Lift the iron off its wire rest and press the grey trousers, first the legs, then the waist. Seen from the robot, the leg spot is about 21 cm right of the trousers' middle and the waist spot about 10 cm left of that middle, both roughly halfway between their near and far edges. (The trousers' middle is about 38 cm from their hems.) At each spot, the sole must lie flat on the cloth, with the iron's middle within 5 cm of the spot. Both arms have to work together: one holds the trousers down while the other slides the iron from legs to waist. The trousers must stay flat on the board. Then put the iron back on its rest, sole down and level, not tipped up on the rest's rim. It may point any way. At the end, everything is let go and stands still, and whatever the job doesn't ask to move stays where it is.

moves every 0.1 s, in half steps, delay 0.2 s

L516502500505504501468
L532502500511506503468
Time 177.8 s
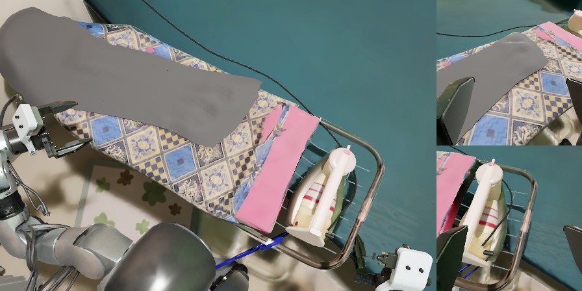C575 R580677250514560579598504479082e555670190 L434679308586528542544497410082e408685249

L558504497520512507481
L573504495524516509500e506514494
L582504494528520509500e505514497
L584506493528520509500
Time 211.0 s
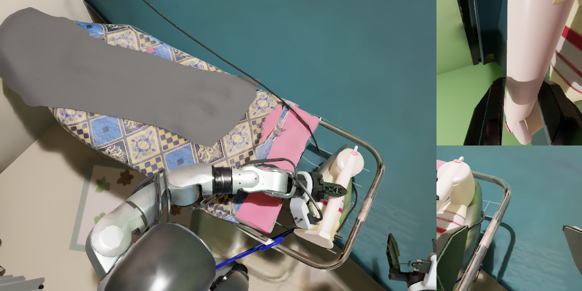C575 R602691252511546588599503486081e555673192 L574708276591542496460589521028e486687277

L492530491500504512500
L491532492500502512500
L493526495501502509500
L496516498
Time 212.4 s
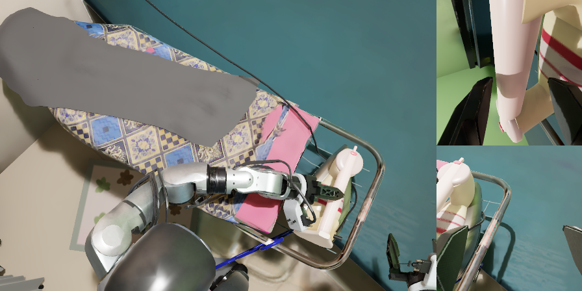C575 R602691252511546588599503486081e555673192 L569709275589545494457588522049e482690279

L442444508
L442442512
L442444515
L448448514
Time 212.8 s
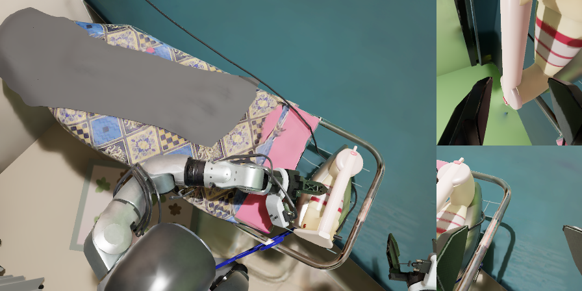C575 R602691252511546588599503486081e555673192 L559703278589545495457587523049e472692284

L453454511
L472470504
L489482502
L498490501
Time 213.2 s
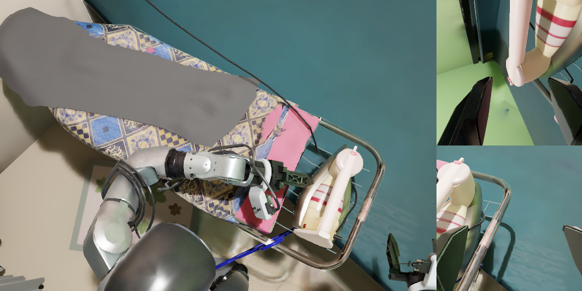C575 R602691252511546588599503486081e555673192 L550696280589544495458588523049e465691287

L499494503
L499494503
L499494503
L499496503
hold
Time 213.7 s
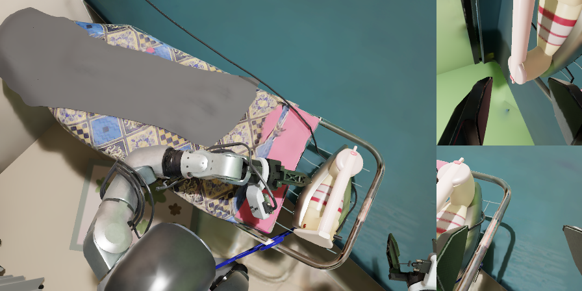C575 R602691252511546588599503486081e555673192 L549694280590544494459588522049e464690287

hold
hold
hold
hold
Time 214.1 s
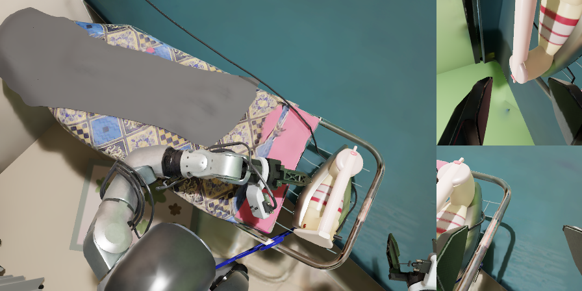C575 R602691252511546588599503486081e555673192 L549694281590543494459588522049e464690288

hold
hold
hold
hold
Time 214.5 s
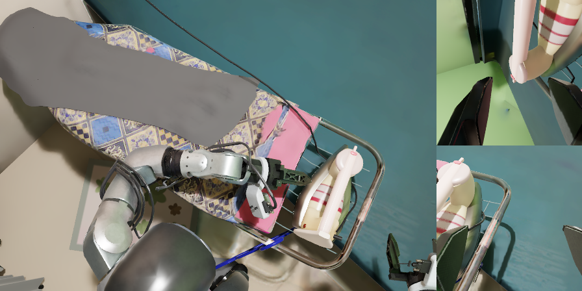C575 R602691252511546588599503486081e555673192 L549694281590543494459588522049e464690288

hold
hold
hold
hold
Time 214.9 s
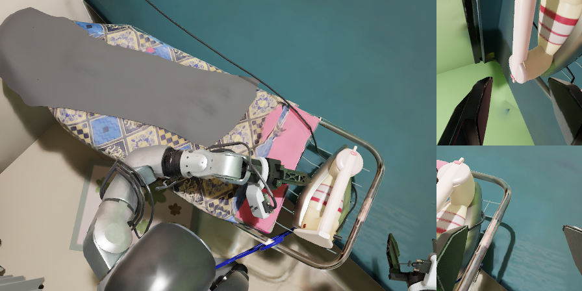C575 R602691252511546588599503486081e555673192 L549694281590543494459588522049e464690288

hold
hold
hold
hold
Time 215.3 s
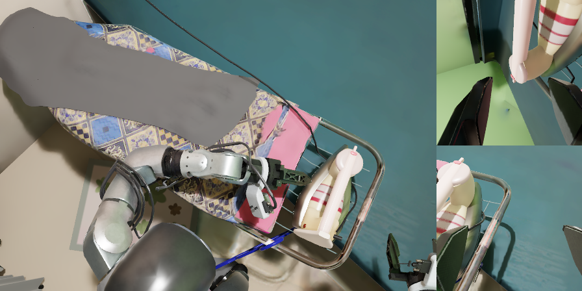C575 R602691252511546588599503486081e555673192 L549694281590543494459588522049e464690288

done
